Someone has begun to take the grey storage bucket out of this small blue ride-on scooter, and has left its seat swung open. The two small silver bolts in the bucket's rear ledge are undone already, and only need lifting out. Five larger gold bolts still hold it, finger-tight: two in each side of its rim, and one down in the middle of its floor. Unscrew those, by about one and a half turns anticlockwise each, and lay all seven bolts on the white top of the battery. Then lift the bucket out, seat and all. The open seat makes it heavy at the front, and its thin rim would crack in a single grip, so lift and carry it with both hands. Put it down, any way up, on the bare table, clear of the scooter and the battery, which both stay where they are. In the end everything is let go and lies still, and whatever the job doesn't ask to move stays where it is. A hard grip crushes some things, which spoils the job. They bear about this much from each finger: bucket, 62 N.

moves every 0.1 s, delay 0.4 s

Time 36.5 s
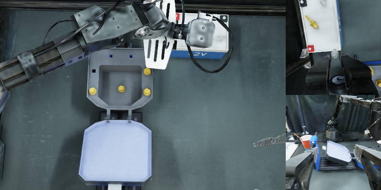C580 R543649248400496501501500600068 L517693318540590518498520402013

L512531499498495494490
L503524497
L501517497
L500514496
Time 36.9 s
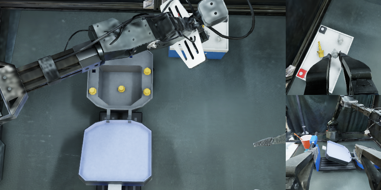C580 R543649248400496501501500600068 L536697322562573528541500409013

L500513495
L500512496
L500512496
L499509497
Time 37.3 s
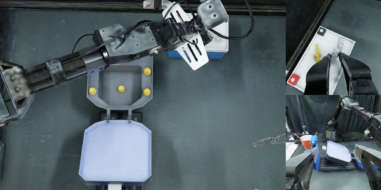C580 R543649248400496501501500600068 L537700323564570530544498410013

L499506498
L500504498
hold
hold
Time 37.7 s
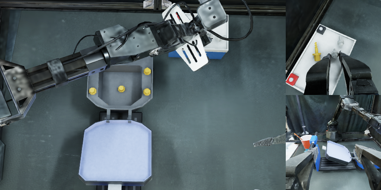C580 R543649248400496501501500600068 L537702323564571530544498410014

hold
hold
L500500501500500500514
L500499500500500500510
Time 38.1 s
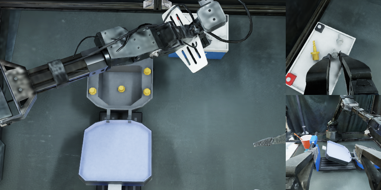C580 R543649248400496501501500600068 L537703322563571530544498410014

L500500500500500500508
hold
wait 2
L500491500
L500483500
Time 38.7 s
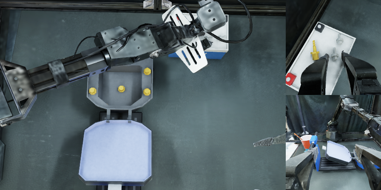C580 R543649248400496501501500600068 L537704322563572529544498410023

L493473496509514510500
L487463493519528519500
L481465489525540525500
L479471487526545527500
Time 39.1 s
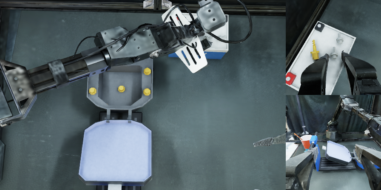C580 R543649248400496501501500600068 L537704322562572529544498410023

L478478485525549527500
L477481484523551526500
L476481485521554525500
L476482485519555525500
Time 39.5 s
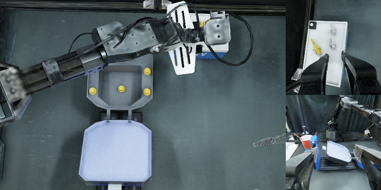C580 R543649248400496501501500600068 L530700319552582524504525403023

L476484485516556523500
L476484485513556522500
L476483484510557520505
L475484484508558520505
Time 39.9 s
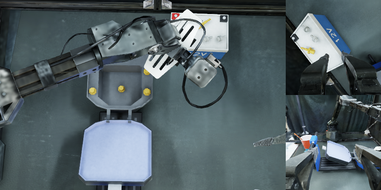C580 R543649248400496501501500600068 L521699314536592517433538436023

L475485484505560518500
L475486484503560518500
L476491485500558515500
L476496486498556514500
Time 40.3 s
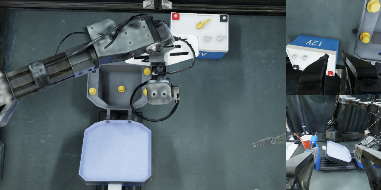C580 R543649248400496501501500600068 L511698309519598510402518506026

L484504491498535508500
L492512497499514503500
L496515499
L497515500
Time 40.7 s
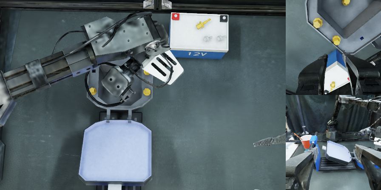C580 R543649248400496501501500600068 L503697304503600504433499574028

L497509500
L496505500
L496503499
L497501500
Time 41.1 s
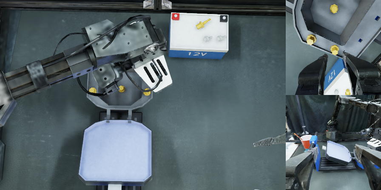C580 R543649248400496501501500600068 L500700303500600503450498586028

L497501500
L497500500
L497501500
L498501500
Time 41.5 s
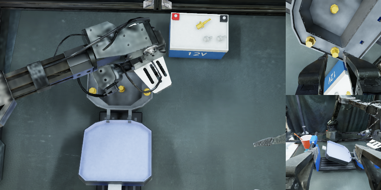C580 R543649248400496501501500600068 L500702303500600503450498586028

hold
hold
hold
L500500501500500500472
L500500501500500500472
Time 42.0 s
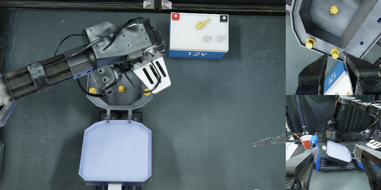C580 R543649248400496501501500600068 L500702303499600502450498587028

L500500501500499500485
L500499501500500500490
L500499501500500500490
L500499501500500500490
L500500501500481500490
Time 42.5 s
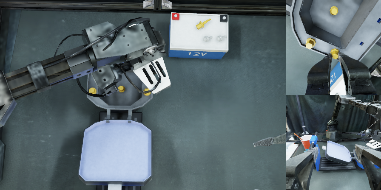C580 R543649248400496501501500600068 L500702303499600502450498587011

L499499501499462499490
L500499500499439499490
L500499500499424499490
L500499500499418499490
L501499500499417499490
L501499500499416499490
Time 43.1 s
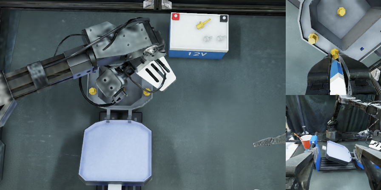C580 R543649248400496501501500600068 L500702302499600501425498566011

L501500500499416499490
L501499500499417498490
L501499500499417498490
L501499501499416498490
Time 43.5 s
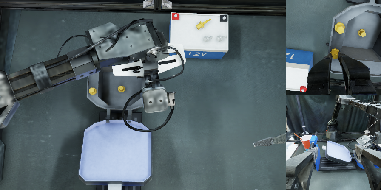C580 R543649248400496501501500600068 L500702302498600499405498468011

L501500501498416498490
L501499501498416498490
L501499501498416498490
L501499501499416498490
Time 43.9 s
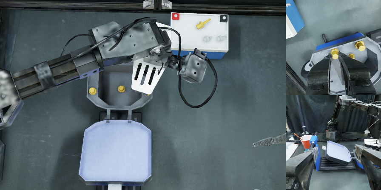C580 R543649248400496501501500600068 L500702301500600499485499401011

L501499501499416499490
L501499501499416498490
L501499501499416498490
L500498500499416498490
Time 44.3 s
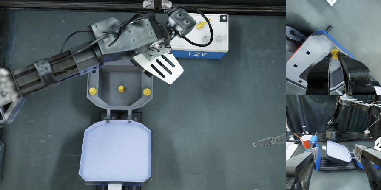C580 R543649248400496501501500600068 L501702302501600499581498442011

L500499501499416498490
L500499501500416498490
L500499501500416498490
L500499500500430499490
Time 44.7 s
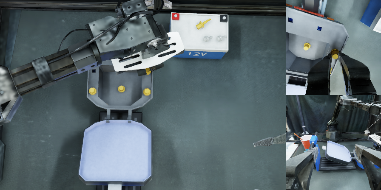C580 R543649248400496501501500600068 L501701303501600500589499546011

L500499500500442499490
L500498500501467499516
L500499500501487499516
L500499499501498500513
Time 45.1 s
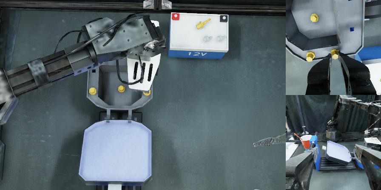C580 R543649248400496501501500600068 L500701303500600501502499600011

L500498499
L500498499
hold
L501498499
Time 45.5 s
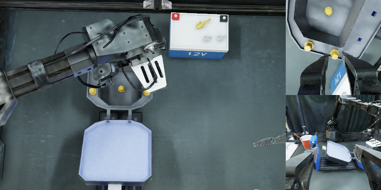C580 R543649248400496501501500600068 L500702303499600501464498593025

L501498499501521500500
L501498498501541500500
L501498499501566500500
L501498499501581501500
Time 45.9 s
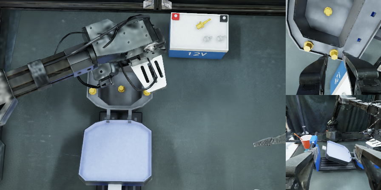C580 R543649248400496501501500600068 L500702303498600502463498593026

L500498501502589501500
L501498503502590501500
L501499504502590501500
L502501504502590502500
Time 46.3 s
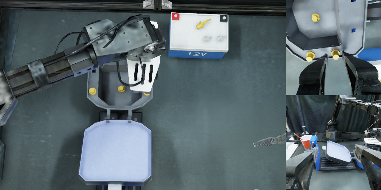C580 R543649248400496501501500600068 L500702302500600502523498597026

L502503504502590502500
L503503504502590502500
L504502503502591501500
L504502502502591501500
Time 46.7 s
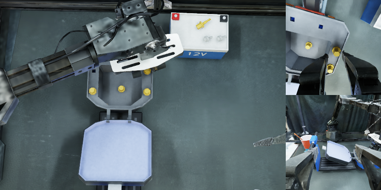C580 R543649248400496501501500600068 L500700302502600500599498516026

L504502500502591501500
L505502499502591501500
L505502498502578501500
L503501498501565501500
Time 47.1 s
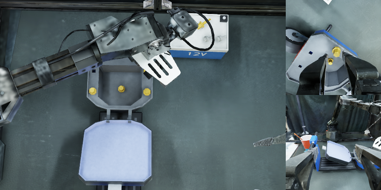C580 R543649248400496501501500600068 L500700302500600498553498415026

L503501497501537501500
L502500498500515500500
L502499497500504499500
L502499498
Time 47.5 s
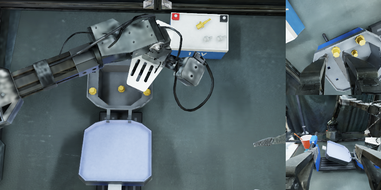C580 R543649248400496501501500600068 L500701302498600498451498413026

L503498498
L503497498
L502497498
L502497498
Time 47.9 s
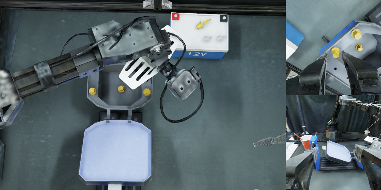C580 R543649248400496501501500600068 L499702302497600499433497425026

L501499499
hold
hold
hold
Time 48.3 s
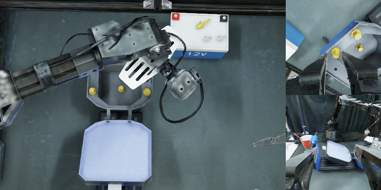C580 R543649248400496501501500600068 L500701302498600499433498426026

L500500500500500500474
L500499500500500500474
L500499500500500500487
L500499500500500500490
L500500500500500500490
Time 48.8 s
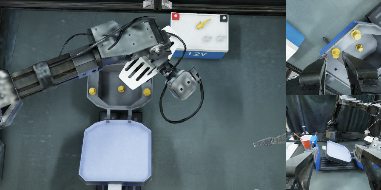C580 R543649248400496501501500600068 L500701302498600499433498426019

L500500500500500500490
L500499500500483500490
L500499500500466499490
L501500500499445499490
L501499501499433499490
L502499501498427498490
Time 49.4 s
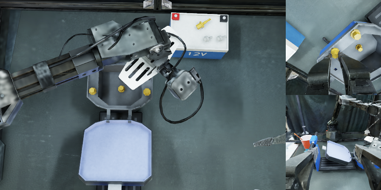C580 R543649248400496501501500600068 L500701302498600499435498424011

L503500501498426498490
L502500501498425498490
L503500502498425498490
L503500502499425499490
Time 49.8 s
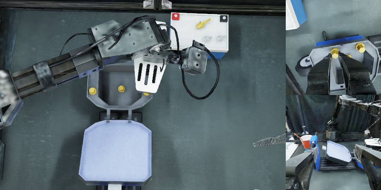C580 R543649248400496501501500600068 L500701301500600499499499400011

L502500503499425499490
L502500503499425499490
L501500503499425498490
L500500503499425498490
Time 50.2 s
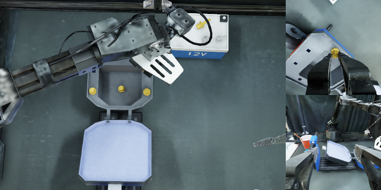C580 R543649248400496501501500600068 L501701301501600499582499442011

L500500503499425498490
L500499503499425498490
L499500503499425499490
L499500502499436499490
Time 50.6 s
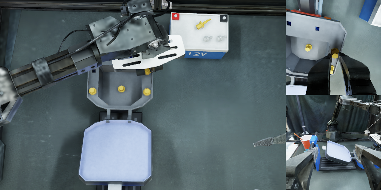C580 R543649248400496501501500600068 L501701302501600500594499535011

L498501502500447500490
L498500501500470500490
L497498502500488501490
L498494502500497501490
